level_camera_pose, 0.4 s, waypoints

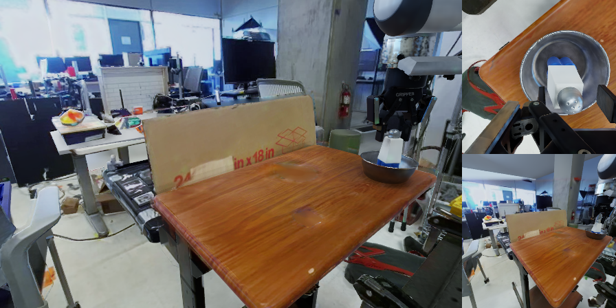R 374 163 559, 0 100 1, -100 0 -2, 58. Camera 263, 0 34 94, 100 1 0
R594541390500600501400500498058

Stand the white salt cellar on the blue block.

R596516385501600499400501499088
